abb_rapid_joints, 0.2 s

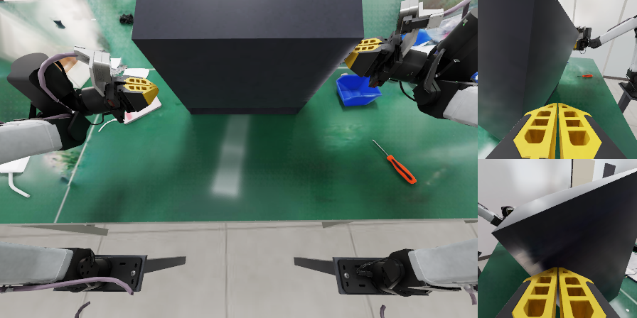R joints -5 100 68 29 -72 -2, 444 -235 297, 39 92 -1, 92 -39 -2, 0. L joints 2 95 50 42 74 1, 383 202 247, 30 -95 -2, -95 -30 4, 0. Camera 53 -1 563, 44 1 -90, 1 -100 -1
T_ROB_R: MoveAbsJ [-5.4,100.1,67.7,28.9,-72.1,-2.2], vmax, fine, tool0;
T_ROB_R: g_MoveTo 0.0;
T_ROB_L: MoveAbsJ [1.5,95.2,50.0,42.1,74.5,0.7], vmax, fine, tool0;
T_ROB_L: g_MoveTo 0.0;

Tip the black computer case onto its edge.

T_ROB_R: MoveAbsJ [-3.6,98.1,65.1,30.6,-77.1,-2.0], vmax, fine, tool0;
T_ROB_L: MoveAbsJ [1.7,92.8,41.9,46.8,69.1,2.8], vmax, fine, tool0;
